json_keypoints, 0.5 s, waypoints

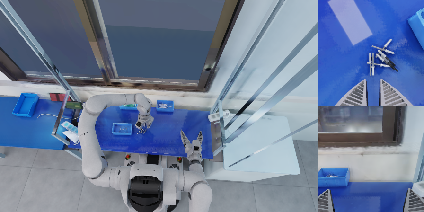R 349 -255 196, 92 1 -39, 0 -100 -2, 119. L 433 57 53, 1 0 -100, 50 87 1, 20. Camera -99 -42 1415, 46 1 -89, 5 -100 1
{"right": {"points": [238.6, -256.7, 243.1, 348.9, -186.0, 197.6, 349.3, -325.0, 195.0]}, "left": {"points": [431.8, 56.6, 173.4, 443.0, 73.9, 53.5, 423.0, 39.6, 53.2]}}

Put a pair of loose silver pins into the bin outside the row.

{"left": {"points": [424.2, 59.7, 135.2, 435.5, 77.4, 15.2, 414.7, 41.6, 15.1]}}
